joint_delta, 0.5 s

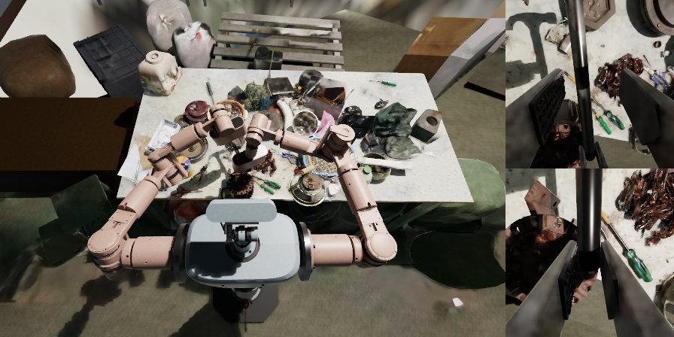R joints -1 102 7 -61 80 90 47, 428 -15 159, 14 6 -99, 43 -90 0, 18. L joints -157 -106 151 -67 -45 97 -89, 545 41 209, 21 -16 -96, 34 -91 22, 46. Camera -154 -8 1279, 46 -3 -89, -2 -100 2

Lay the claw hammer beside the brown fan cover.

R500500500500500500500482 L495502525513470486469499
